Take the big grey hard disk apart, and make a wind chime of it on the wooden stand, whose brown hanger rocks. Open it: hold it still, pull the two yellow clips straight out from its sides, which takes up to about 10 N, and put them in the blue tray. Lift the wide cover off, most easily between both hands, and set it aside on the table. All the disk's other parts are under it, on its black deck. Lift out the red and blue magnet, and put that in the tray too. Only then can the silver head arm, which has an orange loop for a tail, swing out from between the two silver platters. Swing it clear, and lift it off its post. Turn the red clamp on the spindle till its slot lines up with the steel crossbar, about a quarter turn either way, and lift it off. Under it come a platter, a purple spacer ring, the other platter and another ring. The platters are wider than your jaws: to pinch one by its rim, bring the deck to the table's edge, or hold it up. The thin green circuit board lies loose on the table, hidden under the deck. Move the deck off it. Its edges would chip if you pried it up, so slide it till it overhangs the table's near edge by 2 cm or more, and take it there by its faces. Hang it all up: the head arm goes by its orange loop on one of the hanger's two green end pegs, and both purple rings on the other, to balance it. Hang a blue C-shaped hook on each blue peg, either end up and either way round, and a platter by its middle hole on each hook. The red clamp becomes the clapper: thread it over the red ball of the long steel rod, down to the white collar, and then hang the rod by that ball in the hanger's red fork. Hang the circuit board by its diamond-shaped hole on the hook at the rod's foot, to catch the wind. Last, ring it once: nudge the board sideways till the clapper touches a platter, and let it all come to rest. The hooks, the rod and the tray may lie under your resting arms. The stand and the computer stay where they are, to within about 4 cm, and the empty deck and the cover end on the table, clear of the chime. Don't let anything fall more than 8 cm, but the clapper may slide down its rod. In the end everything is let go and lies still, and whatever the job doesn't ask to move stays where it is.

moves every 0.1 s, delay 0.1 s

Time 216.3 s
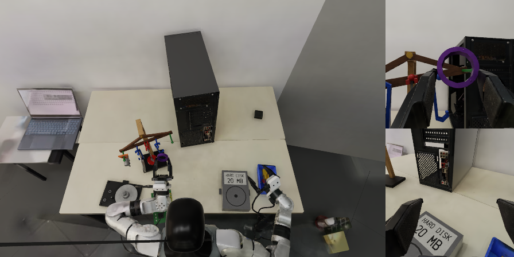C558 R563743346448508585585495553081e568736265 L467709349497446584600500504043e422736302

L512491508512487502490
L516488509513488501490
L509490504510491501490
L507492503508493501490e520516503
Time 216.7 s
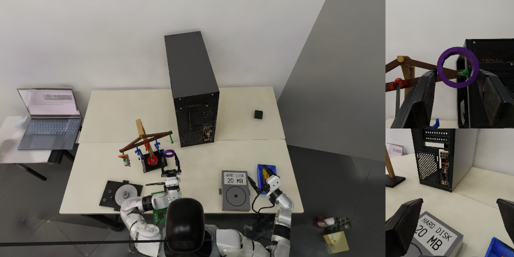C558 R563743346448508585585495553081e568736265 L471709353488439578599502517043e432744307

L507493502508494500490e520518500
L507491502509494499490
L504489501509494500490
L505490500508495500490
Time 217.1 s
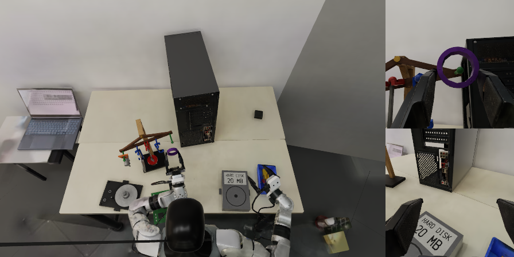C558 R563743346448508585585495553081e568736265 L474710356483436575597503524043e438748308

L506491500507496499490e517510500
L507491500507497499490e519512498
L504490499507497499490
L501488497507497500490
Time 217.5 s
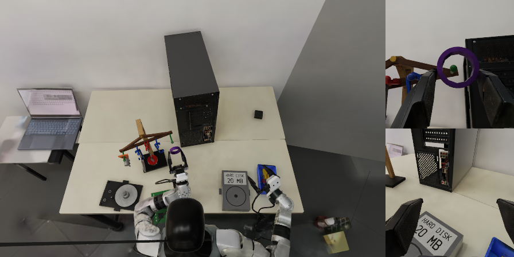C558 R563743346448508585585495553081e568736265 L476711358480433572596503529043e442751308

L501489495506499499490
L501489494505500498490
L501488494505501497490
L501488494505501497490
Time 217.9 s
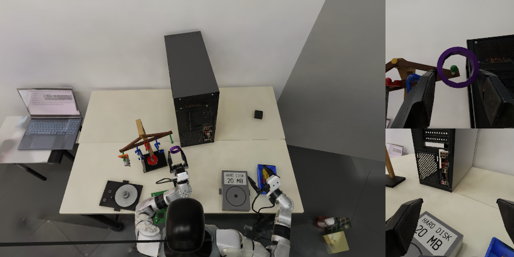C558 R563743346448508585585495553081e568736265 L476711358480432571595503531043e443751308

L500491495504501498490
L500494497
L501497498
hold
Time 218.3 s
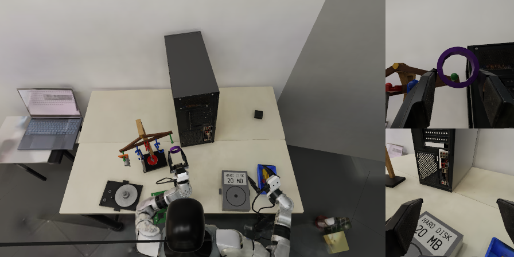C558 R563743346448508585585495553081e568736265 L476708357479430569595501530043e444751308

hold
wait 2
L496503507
L493506513499501501490
L491506520
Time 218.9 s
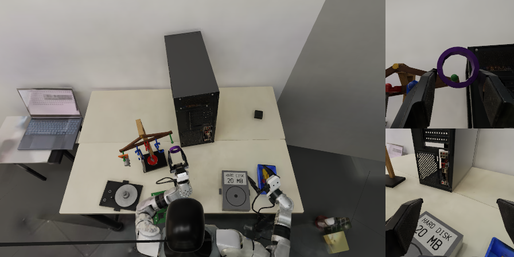C558 R563743346448508585585495553081e568736265 L475709358479429568596500530043e444751308

L492504522
L492503523e504500502
L491503523e505500502
L490503522
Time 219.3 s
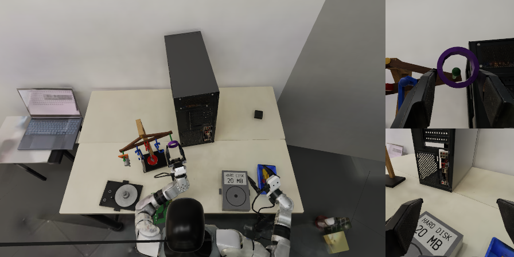C558 R563743346448508585585495553081e568736265 L474709364480430569596501529043e443750309

L491502520
L494501516
L495503513
L495505511
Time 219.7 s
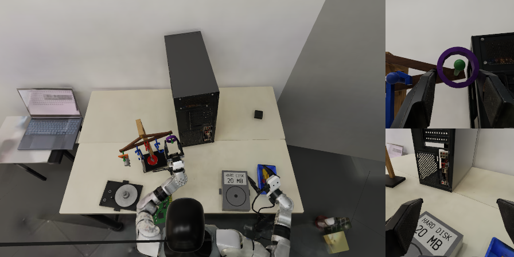C558 R563743346448508585585495553081e568736265 L471709370480429568596502529043e445749310

L496505510
L497504507
L498505505
L498507503
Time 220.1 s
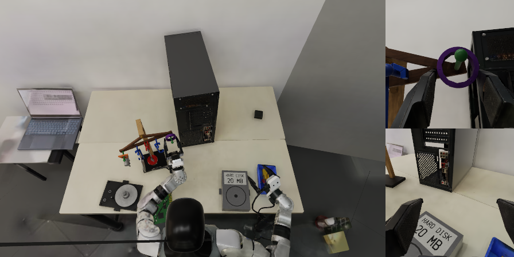C558 R563743346448508585585495553081e568736265 L471711372480430568596502529043e445748311

L498508502
L499506502
L500505501
L500504501
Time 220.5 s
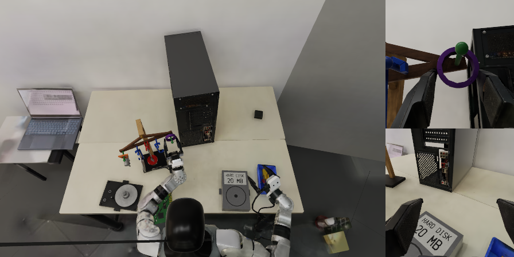C558 R563743346448508585585495553081e568736265 L471712373480430569596501529043e446749311

L500503501
L499503501
L499503501
L499503501
L499502501
hold
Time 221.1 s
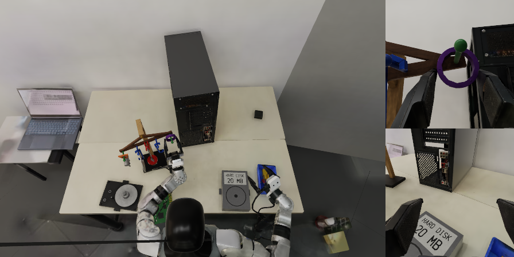C558 R563743346448508585585495553081e568736265 L471713373480430569596502529043e446749311

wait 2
L500501500500500500514
L500501500500500500512
L500500500500500500510
hold
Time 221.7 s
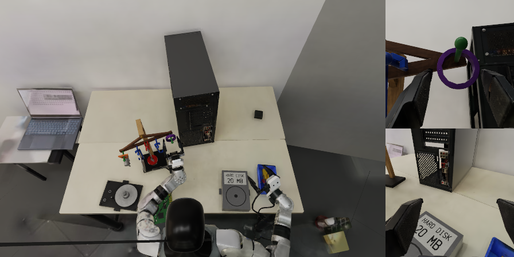C558 R563743346448508585585495553081e568736265 L470713373480430569596502529053e445749310

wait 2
L504504487
L508508474
L506512464499501503500
L502513462498501506500
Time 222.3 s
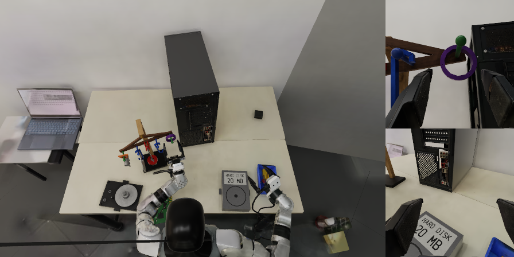C558 R563743346448508585585495553081e568736265 L471716368480432570596502529053e443751307

L491516467495500511500
L485517472493501514500
L488511482495501511500
L488511483495501510500e477498475
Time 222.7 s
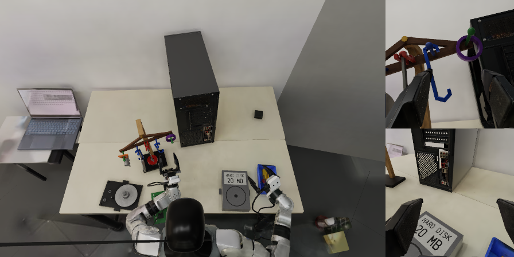C558 R563743346448508585585495553081e568736265 L466724357490436576594520529053e431753296

L483516482493501512500e474494470
L484512485494500511500
L485510484495501511461
L482515482493500512461
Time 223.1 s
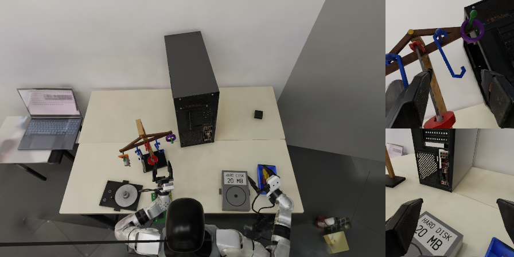C558 R563743346448508585585495553081e568736265 L460729352499442582590535526040e422750287

L484514485494500510475
L485512484495501509491
L481516482493501512500
L484514485494500511500
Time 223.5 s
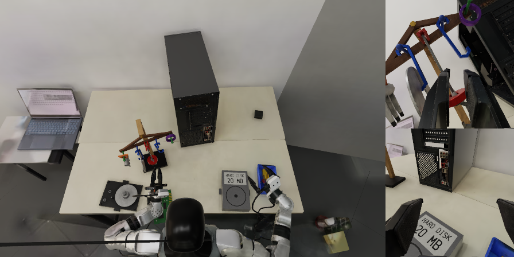C558 R563743346448508585585495553081e568736265 L454735347506450587584550523014e416744281

L485512485495500510500
L481517482493500512500
L483515485494500511500
L483515485494500511500
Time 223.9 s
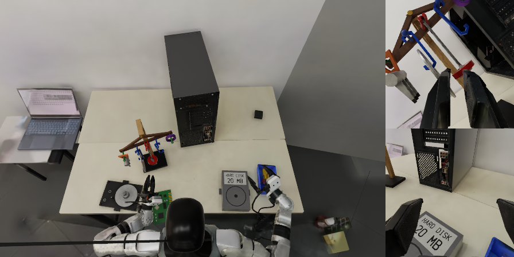C558 R563743346448508585585495553081e568736265 L446742341514461591574565517013e411734275

L479519483492500513500
L482518485493500512500
L482518485493500511500
L479522482491500513500
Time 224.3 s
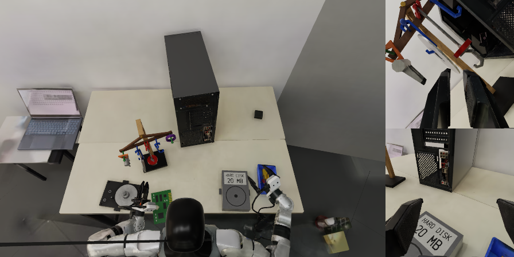C558 R563743346448508585585495553081e568736265 L440747336518470594565575512013e409726273

L481520484492500512500
L481520484492500512500e500489494
L478524481491499514500e500490494
L481519485492500513500
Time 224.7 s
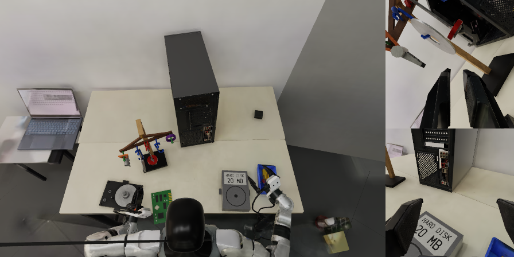C558 R563743346448508585585495553081e568736265 L433755330521484596552585503013e409721272

L480517486493500513500
L477524481490499515500
L480521482491499513500
L479522482491500514500
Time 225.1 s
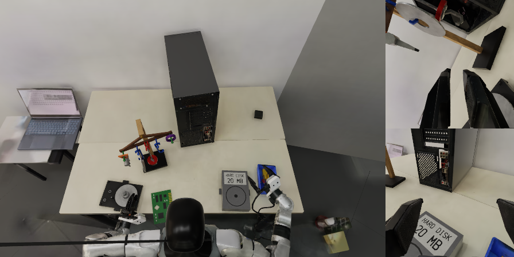C558 R563743346448508585585495553081e568736265 L426760325522494597539592497013e409719271

L475525479489500516500
L479522482490499513500
L478523480490499514500
L475525478489499516500
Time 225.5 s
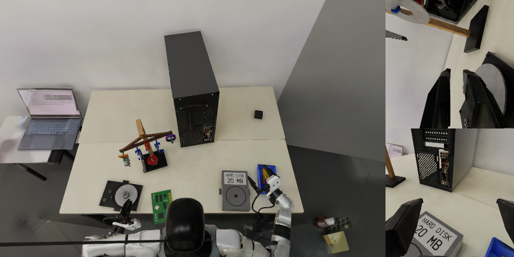C558 R563743346448508585585495553081e568736265 L421766321522505597526596489013e409718270

L477522480490500514500
L480521481490500512500e501502491
L481520481490499511500e501502490
L481517483492499512500
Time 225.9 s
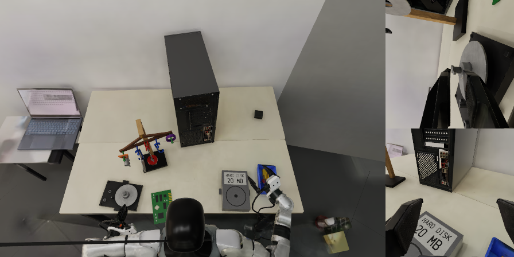C558 R563743346448508585585495553081e568736265 L414773315520518596513597479013e409719269

L484513488494500511500
L488512488494500508500
L489512490494500506500
L490513491493500506500
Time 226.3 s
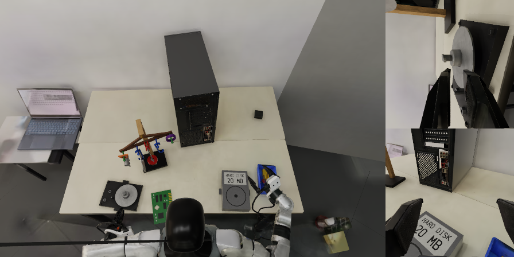C558 R563743346448508585585495553081e568736265 L411775314518522596505597477013e409720267

L490513491493500506500
L491512492494500506500
L490512492494499506500
L490512493494499506500
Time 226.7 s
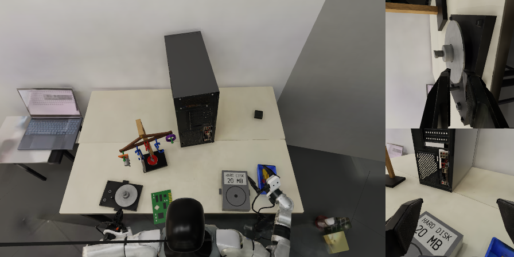C558 R563743346448508585585495553081e568736265 L409778313517526595500596473013e409721267

L491510493495500505500
L493507493496500504500
L494506492496500503500
L495505492496500502500
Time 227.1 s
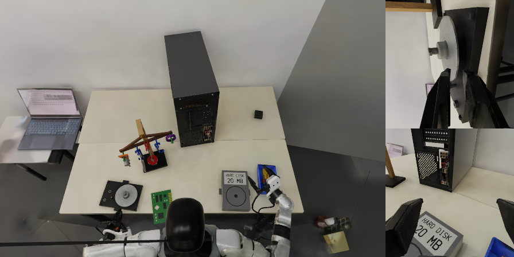C558 R563743346448508585585495553081e568736265 L408780314516528595498596472013e409722266

L495504492497500502500
L496504492497500502500
L497503495
L498502496
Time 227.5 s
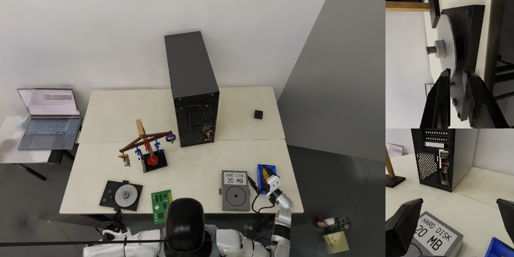C558 R563743346448508585585495553081e568736265 L407780313516530594497595470013e409722266

L498501497
L499501498
hold
hold
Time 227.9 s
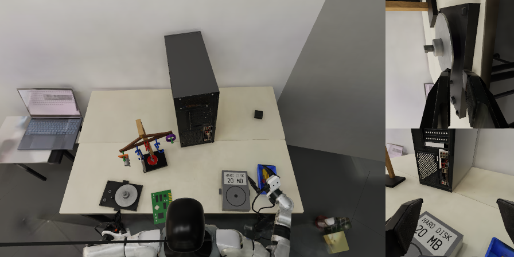C558 R563743346448508585585495553081e568736265 L407781312516531594496595470013e409722266

hold
L502500508501498501500
L505501516503497502500
L505501518503497501500
L502500516502497500500
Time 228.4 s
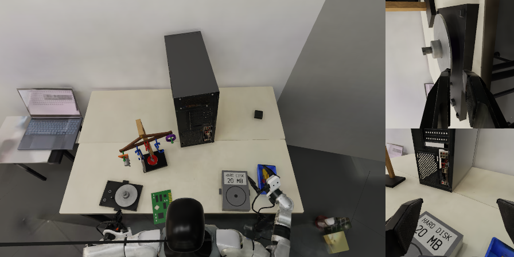C558 R563743346448508585585495553081e568736265 L408781315514530594494595471013e409722266

L500500509
L500499506
L501499510
L502498515
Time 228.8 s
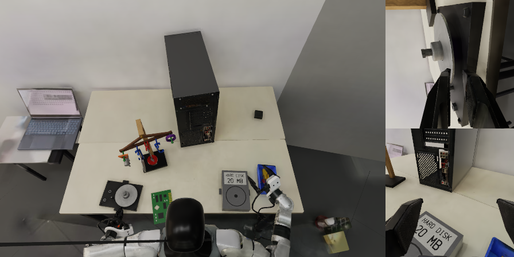C558 R563743346448508585585495553081e568736265 L408782317513531594494595470013e410723266

L502497513508499498500
L501496509513500497500
L500496506517501498500
L499496505517501499500
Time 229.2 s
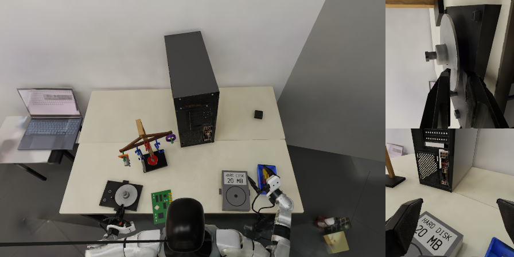C558 R563743346448508585585495553081e568736265 L409781320513521597498598480013e410728266

L500496504517501499494
L500496504516501499494
L500497502510501499491
L499498501505500500500
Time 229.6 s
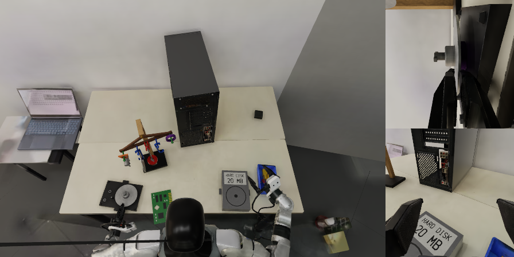C558 R563743346448508585585495553081e568736265 L409781321513501599500600499004e412736265

L499496502
L499497503
L499496503
L500491503
